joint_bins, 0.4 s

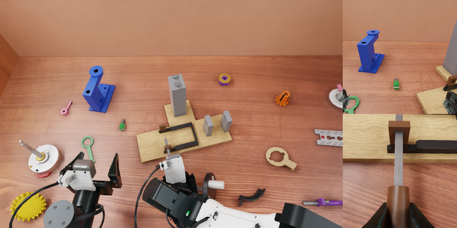R joints 66 102 45 1 32 39, 240 54 51, 69 20 -70, 28 -96 1, 19. L joints -1 2 0 -6 1 0, 242 249 176, 99 -1 -14, -1 -100 0, 92. Camera 54 8 754, 49 8 -87, 5 -100 -6

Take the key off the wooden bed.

133 124 125 123 129 133 0 128 128 128 128 128 128 255
